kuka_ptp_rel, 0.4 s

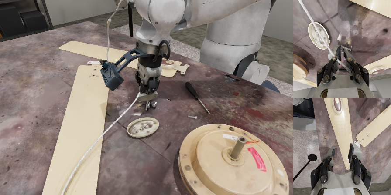R joints -105 63 83 -115 -34 -44 -20, 349 -253 201, 7 41 -91, 97 16 15, 41. L joints 10 -82 7 -53 -7 22 -66, 545 55 47, 15 -6 -99, -34 -94 0, 6. Camera 806 355 384, -51 -57 -65, -74 67 0

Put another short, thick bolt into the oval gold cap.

R: GRIP(41.7)
L: PTP_REL {A1 0.54, A2 1.68, A3 -0.04, A4 3.42, A5 0.77, A6 -5.03, A7 2.30}
L: GRIP(0.0)
